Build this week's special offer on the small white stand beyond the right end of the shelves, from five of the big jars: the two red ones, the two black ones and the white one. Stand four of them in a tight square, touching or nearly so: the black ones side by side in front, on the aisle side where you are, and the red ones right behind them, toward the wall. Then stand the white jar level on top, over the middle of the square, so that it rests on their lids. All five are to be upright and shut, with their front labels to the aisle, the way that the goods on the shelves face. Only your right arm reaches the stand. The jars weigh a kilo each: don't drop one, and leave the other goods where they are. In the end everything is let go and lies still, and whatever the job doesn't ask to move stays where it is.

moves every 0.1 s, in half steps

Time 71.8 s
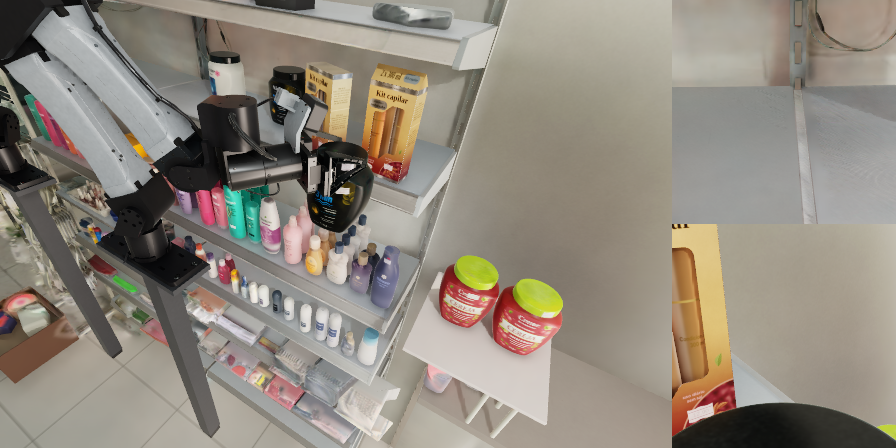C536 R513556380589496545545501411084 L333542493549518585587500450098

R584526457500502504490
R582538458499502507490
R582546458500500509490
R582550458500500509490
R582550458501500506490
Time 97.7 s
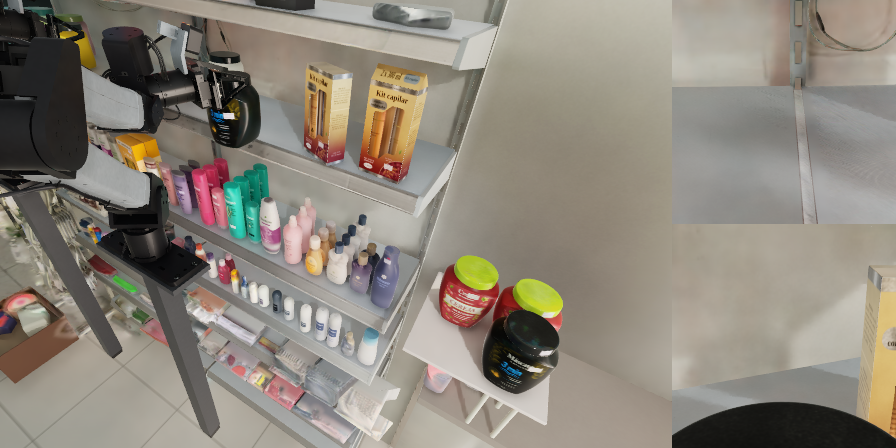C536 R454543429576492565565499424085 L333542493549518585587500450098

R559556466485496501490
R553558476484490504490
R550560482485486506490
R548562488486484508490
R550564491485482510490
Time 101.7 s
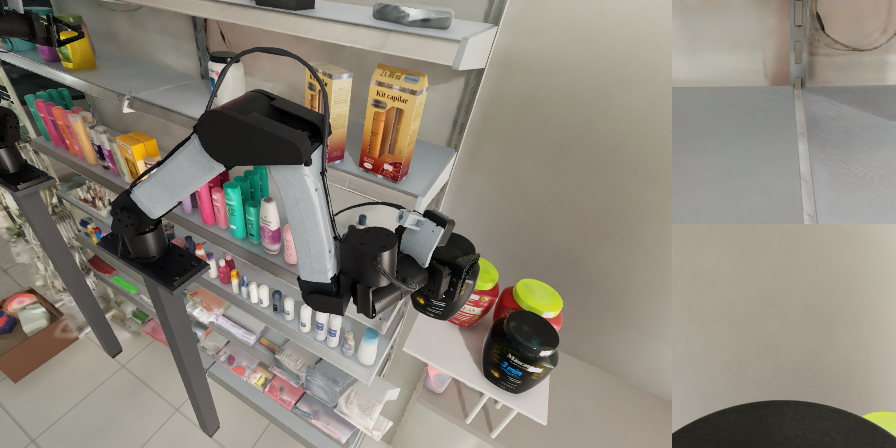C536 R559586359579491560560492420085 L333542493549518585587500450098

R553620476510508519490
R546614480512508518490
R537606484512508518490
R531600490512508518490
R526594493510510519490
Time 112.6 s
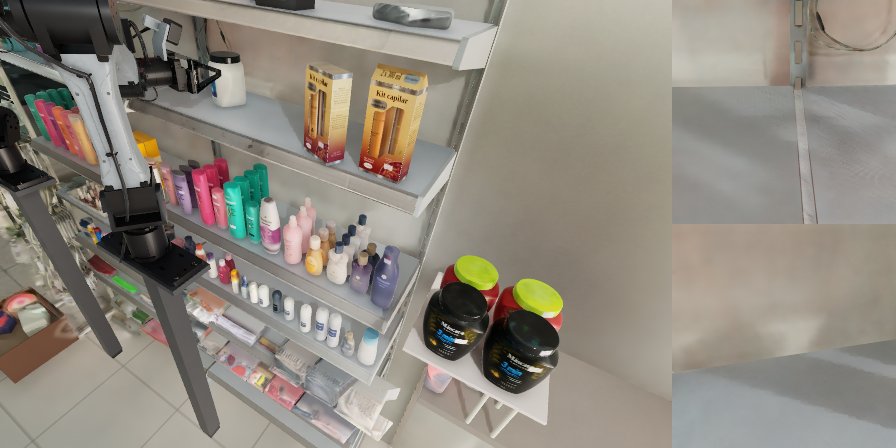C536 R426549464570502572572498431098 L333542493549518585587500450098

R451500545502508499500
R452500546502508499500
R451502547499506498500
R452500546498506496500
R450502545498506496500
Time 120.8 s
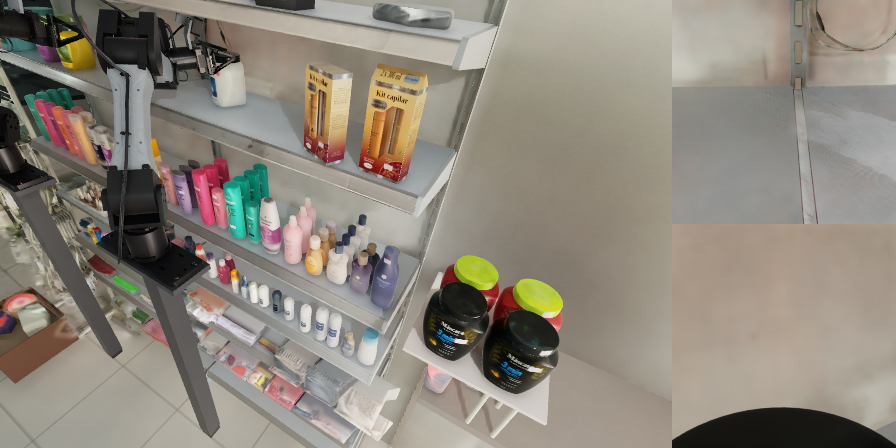C536 R426551513586492551551498414085 L333542493549518585587500450098

R500472496505498502490
R500472496505498502490
R500472496505500502490
R500472496507498501490
R500474496507500501490
R500474496
R500474496
R500476496
R500476496
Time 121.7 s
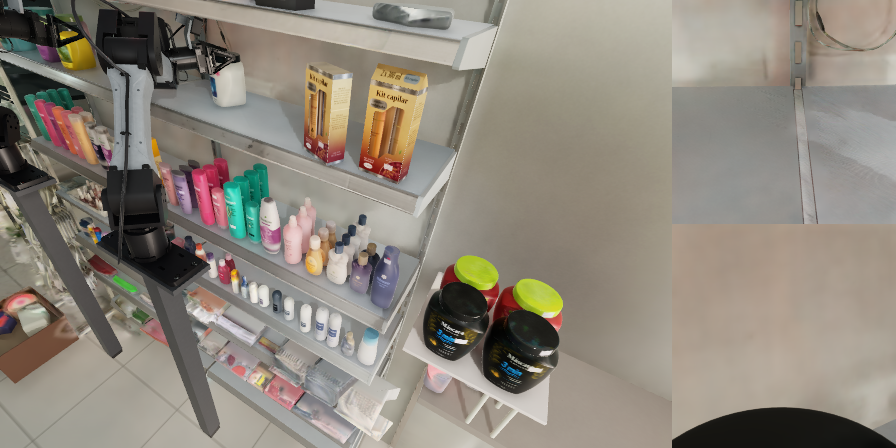C536 R427551513586492550550498413085 L333542493549518585587500450098

R499478498
R498478501505496502490
R496478502507494501490
R497478504507494501490
R497480504507494501490
R496480502507494501490
R496480502505496502490
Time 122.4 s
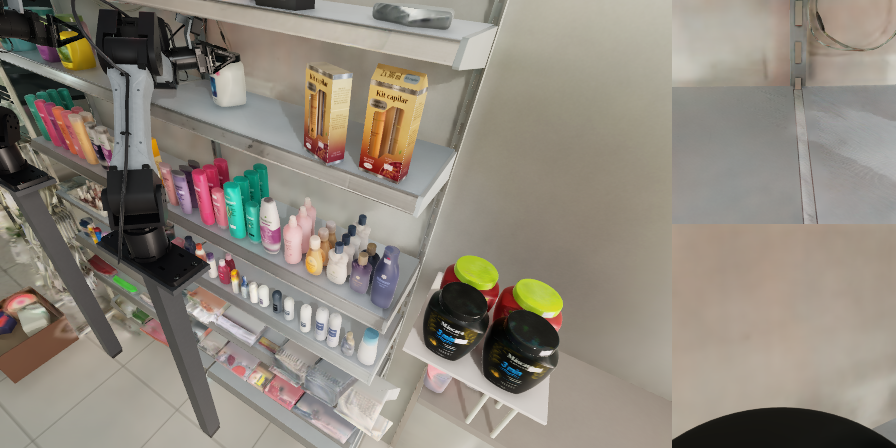C536 R427551513586492550550497413085 L333542493549518585587500450098

R498482501505496502490
R499482498
R501480497
R500482496
R502482495
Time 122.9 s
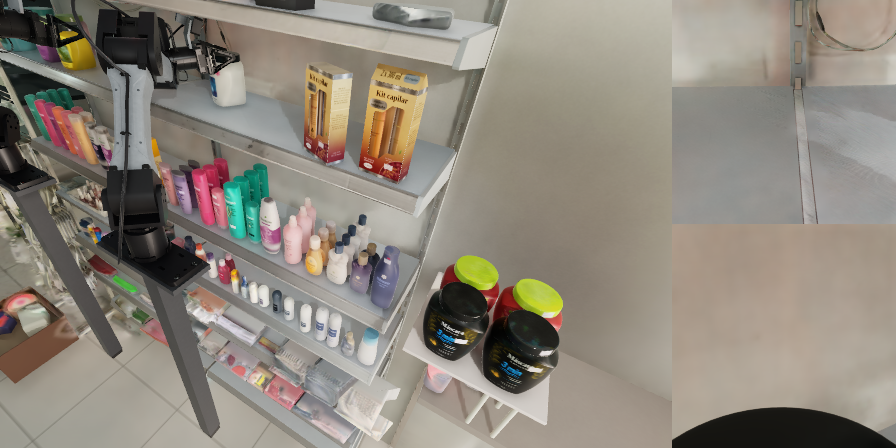C536 R426550514585492551551498414085 L333542493549518585587500450098

R502482495
R502484495
R501490497
hold
R500506500
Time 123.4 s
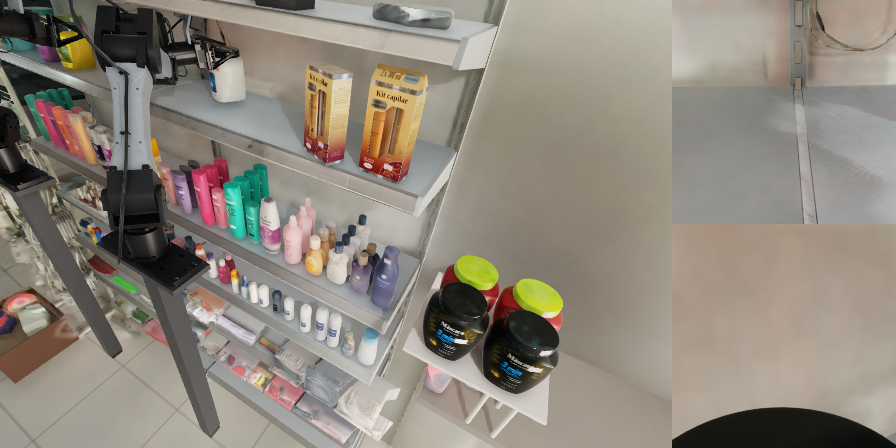C536 R426547513585491551551500414085 L333542493549518585587500450098

R500508500
R500508500
R499526478492500498490
R498544454485500494490
R498550446481500494490
R496536434483498493490
R492530422485496494490
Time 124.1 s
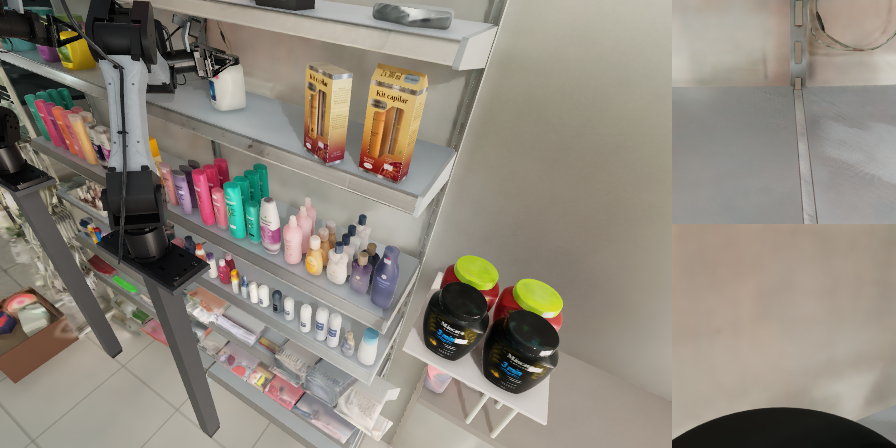C536 R428551503585491553553498415085 L333542493549518585587500450098

R491532416486494496490
R493534415485494494490
R493534415486494496490
R494538417485494494490
R496536418486494496490
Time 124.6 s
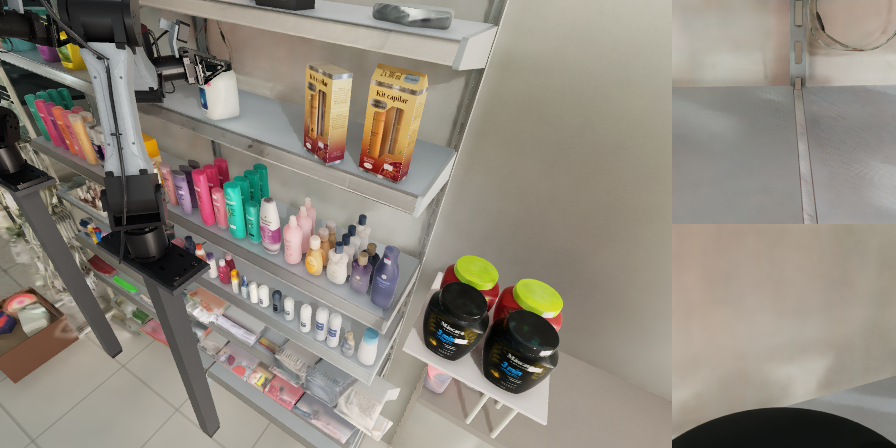C536 R427550486582492556556496418085 L333542493549518585587500450098

R500536416486494496490
R504536418486494496490
R508536418488494495490
R512536421489494497490
R513536423488492495490
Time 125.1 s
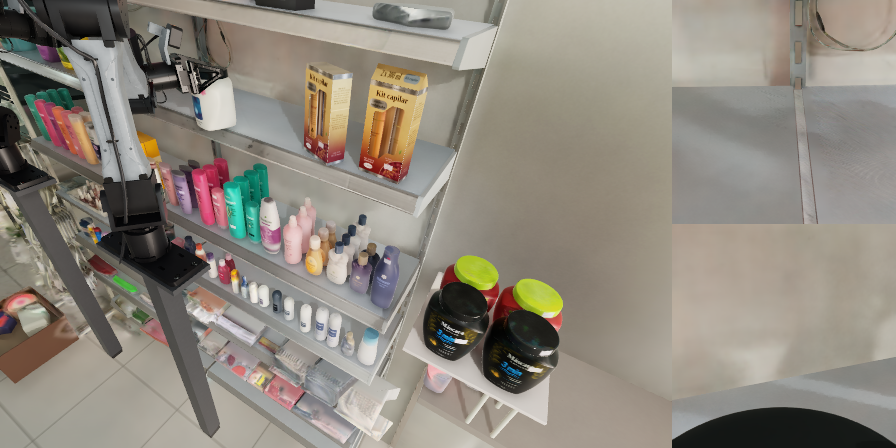C536 R430550466579493561560494420085 L333542493549518585587500450098

R516532425491492496490
R520536428488492495490
R522536431488492495490
R527534436489492497490
R532534437489494497490
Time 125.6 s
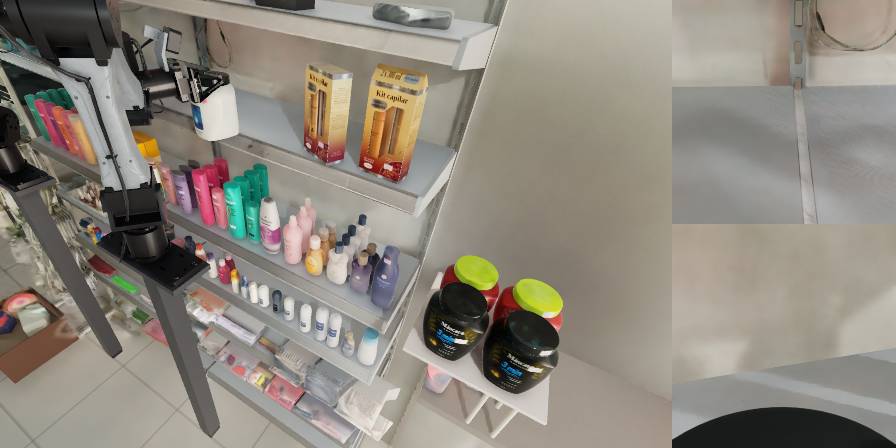C536 R436549448576493564564495423085 L333542493549518585587500450098

R535536443489494497490
R545532448489498497490
R553528451490500499490
R552524458493500499490
R553520460
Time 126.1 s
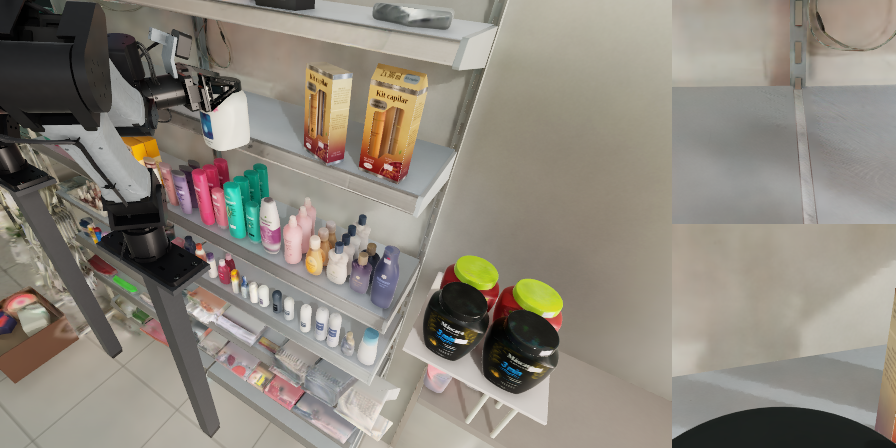C536 R447547434576492565565496424085 L333542493549518585587500450098

R556518465496498500490
R555520468494498501490
R555518471496496502490
R553518471496494502490
R553518476495494503490
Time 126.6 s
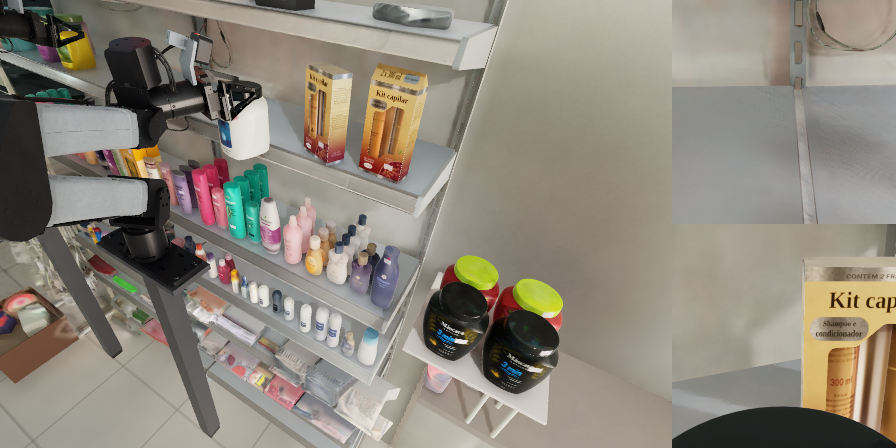C536 R460546421577491563563499422085 L333542493549518585587500450098

R554516478495492503490
R557516479495490503490
R553514480496488505490
R552514483496486505490
R553516485494484506490
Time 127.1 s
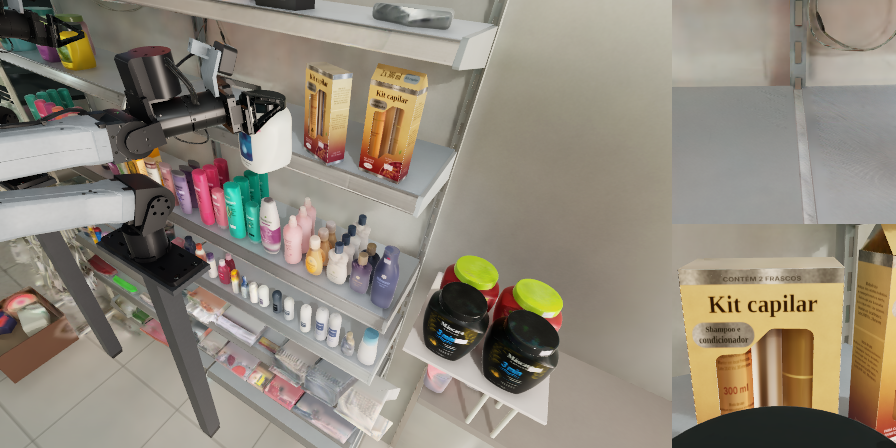C536 R474546409579491561561500421085 L333542493549518585587500450098

R552516488495484507490
R556520486495484507490
R561518483496486509490
R567528477495488512490
R572534470494492515490
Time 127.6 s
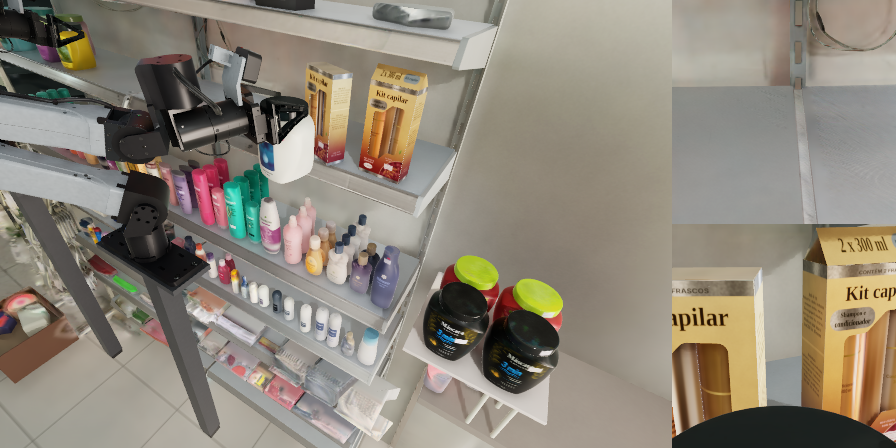C536 R485546401577491563563499423085 L333542493549518585587500450098

R577530465496494514490
R577526461498496513490
R581520456499498510490
R587514451499500510490
R590504447499502507490
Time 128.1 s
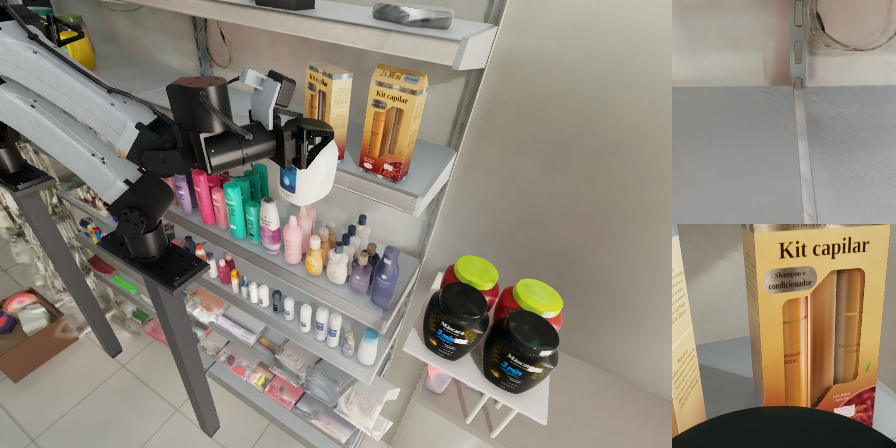C536 R496552392575496566566502425085 L333542493549518585587500450098

R595496444500506504490
R599492440501506502490
R600500437502508504490
R604510437501508506490
R607516438501508506490
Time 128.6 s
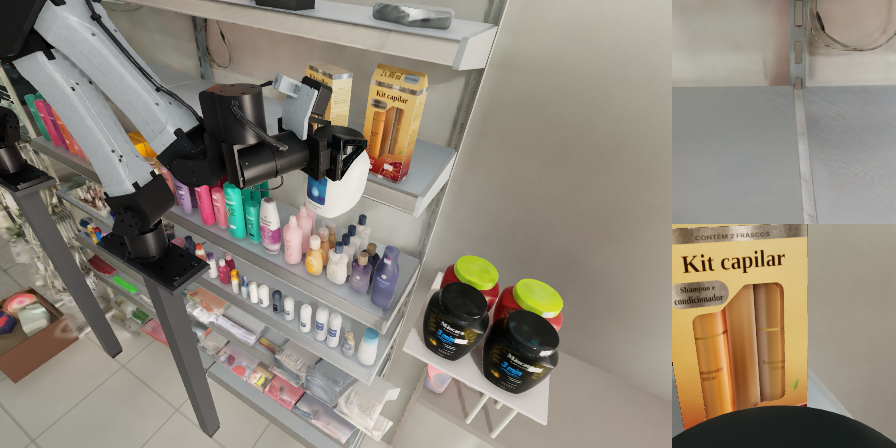C536 R510550384574496568568501426085 L333542493549518585587500450098

R609518437501508506490
R612520437502508504490
R613524439502508504490
R614530441503508505490
R614536443503508505490
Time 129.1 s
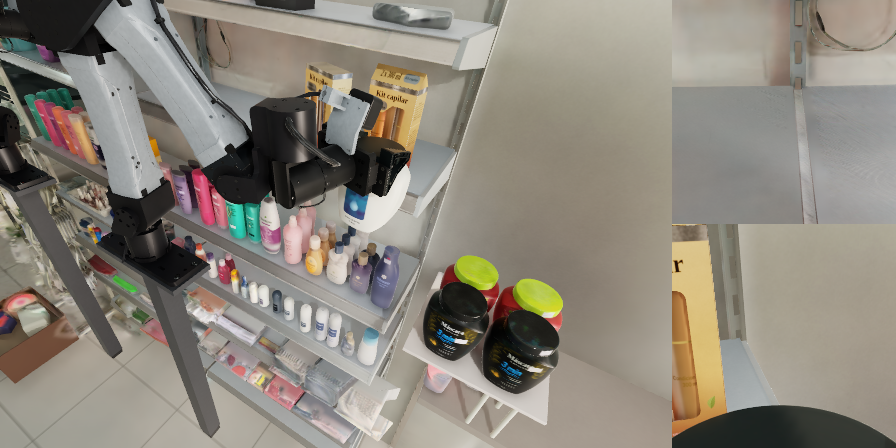C536 R525551376571496570570500429085 L333542493549518585587500450098

R616538446503506505490
R616540449503506505490
R615542452502506504490
R617546455502504504490
R616548458505504504490
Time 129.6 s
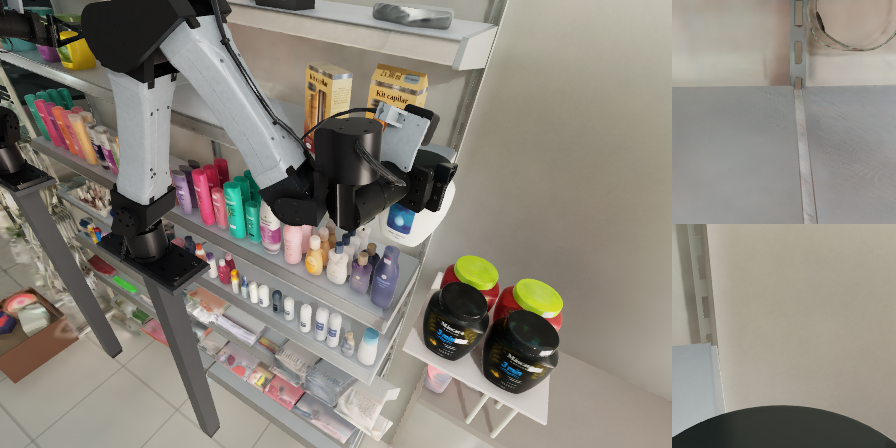C536 R543552371566495575575498433085 L333542493549518585587500450098

R617552460506504506490
R618556461506504506490
R617556464506504506490
R616558467506504506490
R615560469506502506490
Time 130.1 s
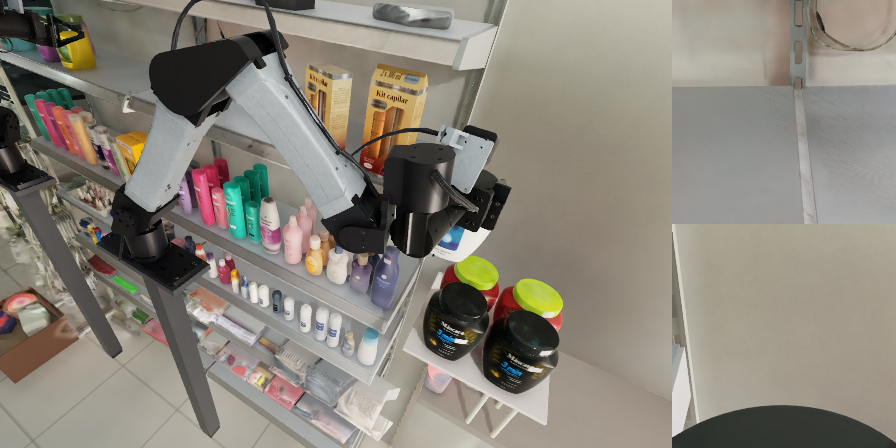C536 R560556367561494579579498439085 L333542493549518585587500450098

R614560470505502504490
R614566470506504503490
R612570471506506503490
R608574473507508505490
R583566480508510507490
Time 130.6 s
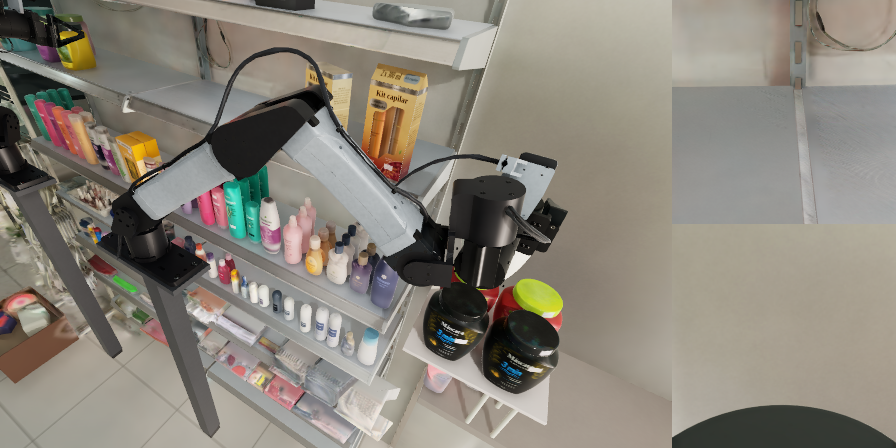C536 R577561363555494583583497445085 L333542493549518585587500450098

R573564483508512507490
R568560486507512505490
R569556485508516502490
R567558484508518502490
R562560485510518506490
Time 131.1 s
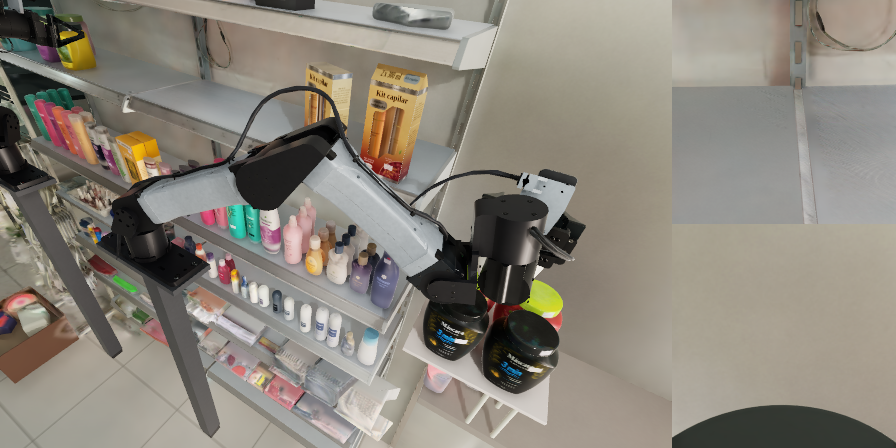C536 R583565363553493585585497447085 L333542493549518585587500450098

R558558485510518506490
R553554485509518504490
R551550486509518504490
R550548487509518504490
R550550487509520504490
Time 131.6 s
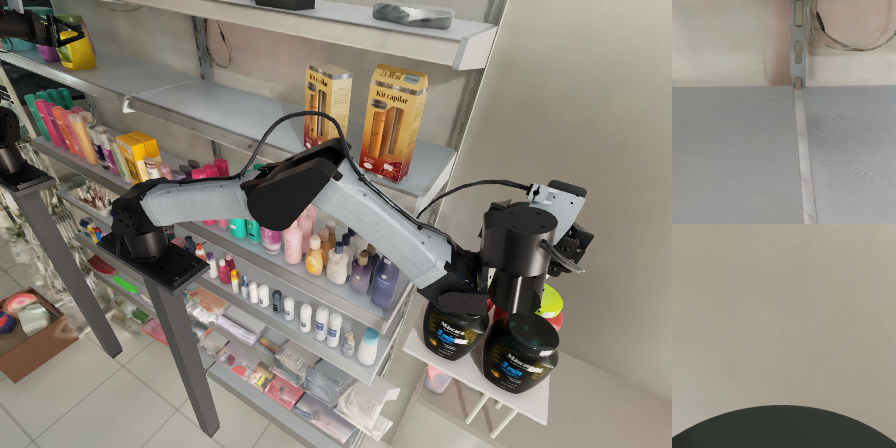C536 R587567362552492585585497448085 L333542493549518585587500450098

R547550486509520504490
R543548488508520502490
R539546488509520504490
R537542489507520505490
R537540489506520503490
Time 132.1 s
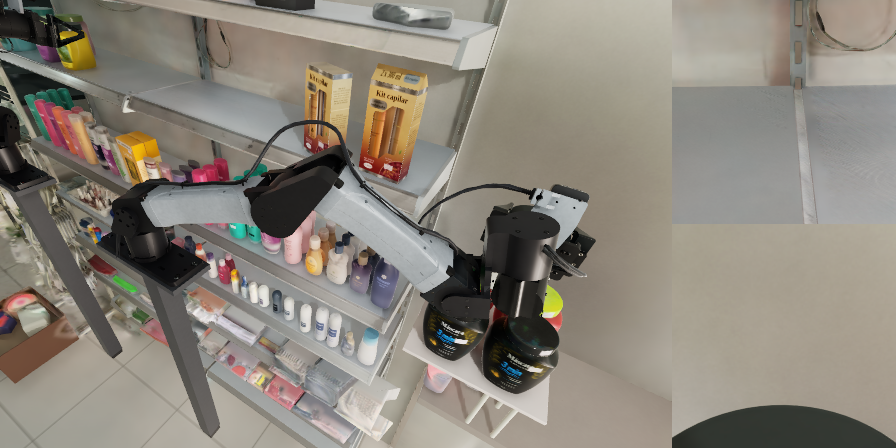C536 R588569362552493585585499448085 L333542493549518585587500450098

R537538489508520502490
R535534488507520501490
R531528486505520502490
R524518485505518502490
R518500483504514498490
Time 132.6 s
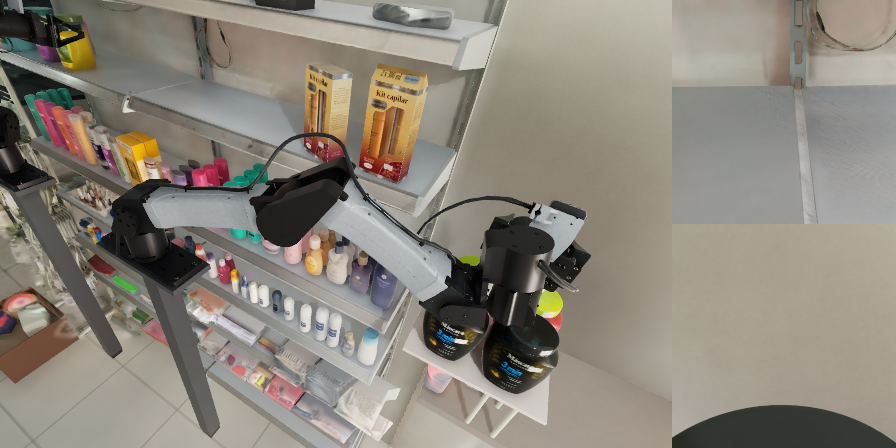C536 R591575362556492582582502443085 L333542493549518585587500450098

R513492486503510496490
R507492492501506497490
R502494495
R499498498
hold
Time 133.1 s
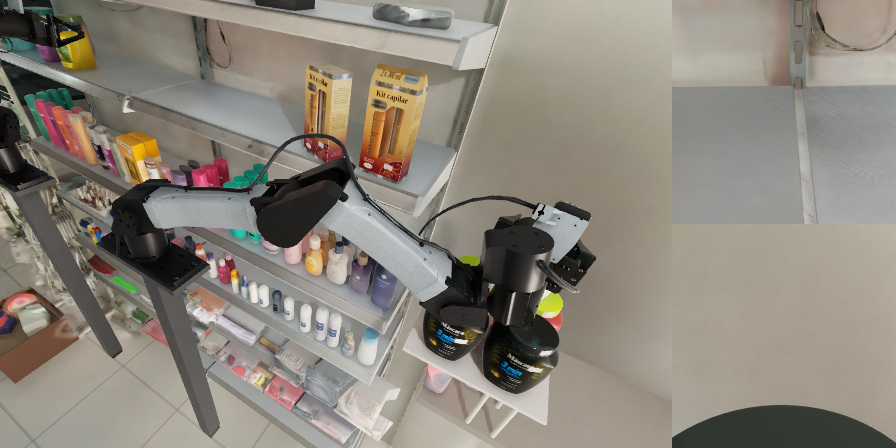C536 R593574361560491580580502440085 L333542493549518585587500450098

hold
R497506499
R496516502
R496524502
R496534502
R498544501
R498550501
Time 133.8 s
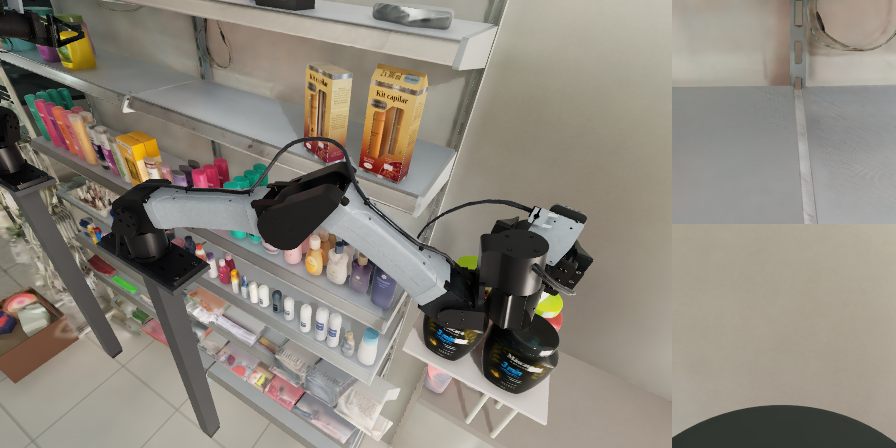C536 R592576361560490580580500440085 L333542493549518585587500450098

R496550502501498506490
R496542505501496506490
R496534505502496508490
R496538505501496511490
R496544505501496511490
R493550504502496512490
R493556504503494514490
R494558506501494515490
R494556506501494515490
